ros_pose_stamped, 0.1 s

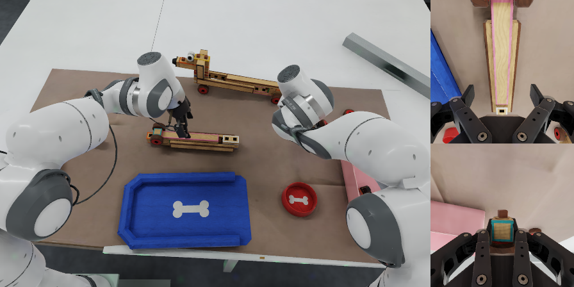R 598 -368 118, 2 -53 -85, 98 19 -9, 32. L 570 114 119, 0 -27 -96, 100 0 0, 87. Camera 0 -1 975, 51 1 -86, 6 -100 2
right_pose: {position: {x: 0.5977, y: -0.3684, z: 0.1178}, orientation: {x: 0.601, y: 0.751, z: -0.205, w: 0.180}}
right_gripper: {position: 0.0318}
left_pose: {position: {x: 0.5700, y: 0.1139, z: 0.1192}, orientation: {x: 0.700, y: 0.702, z: -0.096, w: 0.094}}
left_gripper: {position: 0.0870}

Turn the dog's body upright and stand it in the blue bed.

right_pose: {position: {x: 0.6425, y: -0.4050, z: 0.1128}, orientation: {x: 0.566, y: 0.752, z: -0.247, w: 0.230}}
right_gripper: {position: 0.0004}
left_pose: {position: {x: 0.5700, y: 0.1142, z: 0.1191}, orientation: {x: 0.700, y: 0.702, z: -0.096, w: 0.094}}
left_gripper: {position: 0.0876}
